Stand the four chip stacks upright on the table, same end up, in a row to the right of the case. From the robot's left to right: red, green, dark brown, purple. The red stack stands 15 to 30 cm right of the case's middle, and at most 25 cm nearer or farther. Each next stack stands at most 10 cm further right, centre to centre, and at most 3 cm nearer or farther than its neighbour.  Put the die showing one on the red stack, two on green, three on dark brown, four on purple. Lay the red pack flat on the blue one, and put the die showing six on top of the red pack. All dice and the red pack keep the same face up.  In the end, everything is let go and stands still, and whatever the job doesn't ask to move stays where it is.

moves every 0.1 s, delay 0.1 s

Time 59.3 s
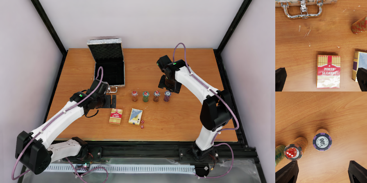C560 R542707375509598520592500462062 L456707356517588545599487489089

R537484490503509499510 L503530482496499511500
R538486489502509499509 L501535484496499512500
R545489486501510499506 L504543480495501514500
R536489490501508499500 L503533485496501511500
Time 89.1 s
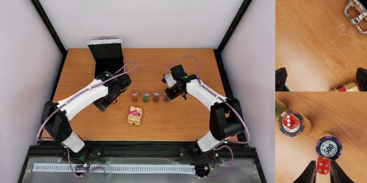C560 R541718374480594529584502555017 L454700355469592523562502578088

R502503512503503500490
R503506508502503500490
R503509506
R503510505
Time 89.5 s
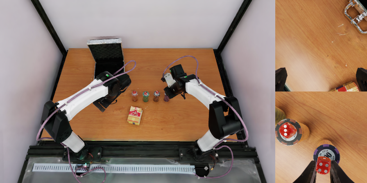C560 R541719377479593531584501554017 L454700355469592523562502578088

R503508505
R503505505
R504502504
R504500504
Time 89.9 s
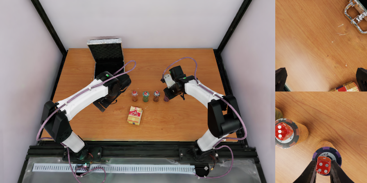C560 R541721377479593531584501554017 L454700355469592523562502578088

R505500503
R505501502
R505501502
R505501502
R506500502
R506500502
R505500502
R503500501
R503500501
R503500501
R504500502
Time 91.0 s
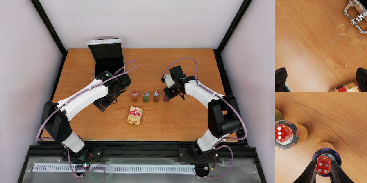C560 R540721377479593531584501554017 L454700355469592523562502578088

R504500502
R503500501
R503500501
R503500501
R503500501
R503500501
R503500501500501499525
R503500501500501499525
R503500501500501499521
R503500501
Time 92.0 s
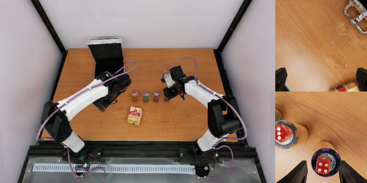C560 R541721377479593532585501553040 L454700355469592523562502578088

R502500501
R502500501
hold
R501486501
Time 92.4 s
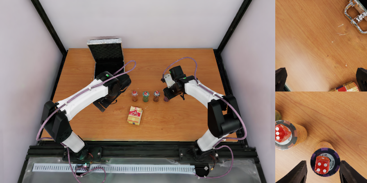C560 R541722377480593532585501553040 L454700355469592523562502578088

R501472501
R514457496500506500509
R527445492502511500509
R540451485502514500520
R545460480502515500514
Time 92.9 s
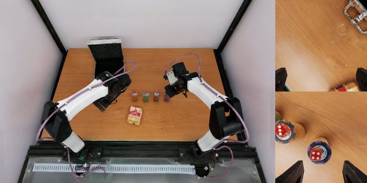C560 R545714377482593532588501548051 L454700355469592523562502578088

R544471479501514500509
R532483482499509500500
R531490479498509500515
R533494477497509500515
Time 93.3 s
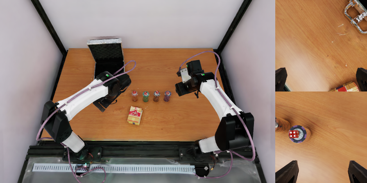C560 R559704373487592537594500533067 L454700355469592523562502578088

R536494475498509500510
R531492479499507500500
R524493482500505500513
R518495484499504500513
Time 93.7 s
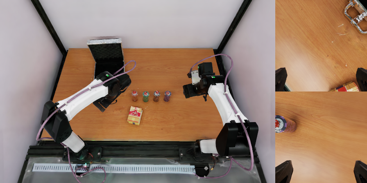C560 R571702368492592538598500520081 L454700355469592523562502578088

R516497485499503500508
R513497486499502500500
R510496488500501500500
R507497489500501500500
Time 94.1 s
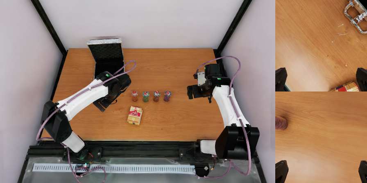C560 R577702366495593537599500513089 L454700355469592523562502578088

R506497490
R505497491500500501500
R506497491500500501500
R504497491500500501500
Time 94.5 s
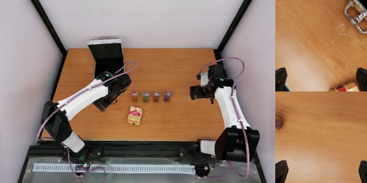C560 R580702365497593538600499509089 L454700355469592523562502578088

R501497492
R498497493
R496497495500497501500
R496497495500497501500
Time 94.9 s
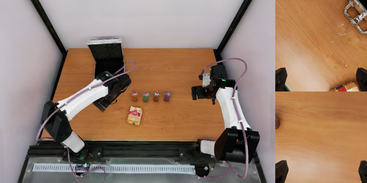C560 R581702364498593537600500508089 L454700355469592523562502578088

R496497495500497501500
R496497495500497501500
R496497496501497501500
R496497496501497501500
R496497497501497500500
R497498497500497500500
R497499497
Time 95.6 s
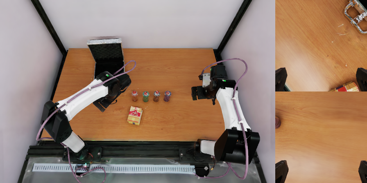C560 R581701364497593538600500508089 L454700355469592523562502578088

R497499497
R497499497
R497499497
R497499497
R497499498
R497498498
R497499497
R497499497
R497499498
R497498498
R497499498
R497498498
R497498498
R497498498
R497498498
R497498498
R497498498
R498498499
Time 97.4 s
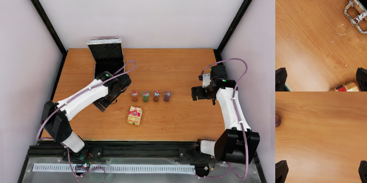C560 R581701363497593537600500509089 L454700355469592523562502578088

R499498499
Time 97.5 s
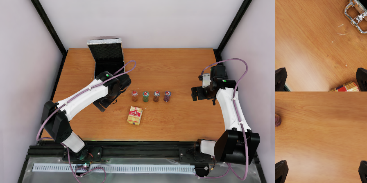C560 R581701363497593537600499510089 L454700355469592523562502578088

done
